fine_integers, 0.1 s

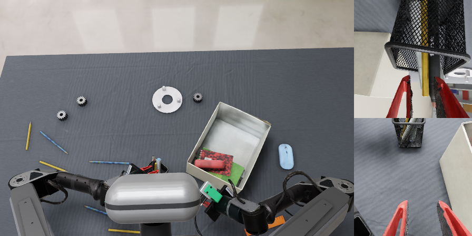R 207 -151 178, 43 48 -76, 75 -66 1, 30. L 328 35 128, 48 -50 -72, 63 77 -11, 20. Camera 27 -46 1208, 43 -2 -90, -5 -100 0
20720,-15076,17750,-24725,-11239,-9114,3012,32813,3458,12752,7572,22990,-4562,2046

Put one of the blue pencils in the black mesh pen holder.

20723,-15067,17741,-24729,-11230,-9102,3028,31694,5131,16641,7435,23107,-4501,2245
